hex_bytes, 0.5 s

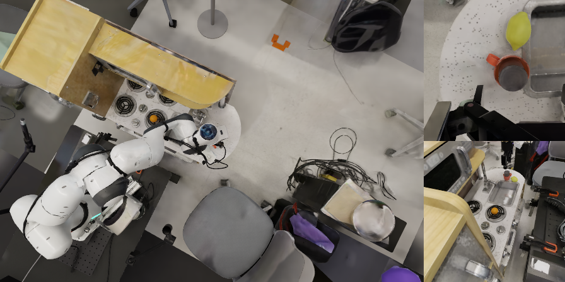R -1 1350 131, 1 100 -2, -88 2 48, 88. Camera 1467, 0 100 9, 100 -1 0

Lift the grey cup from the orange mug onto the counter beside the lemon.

7FC802801800800800000
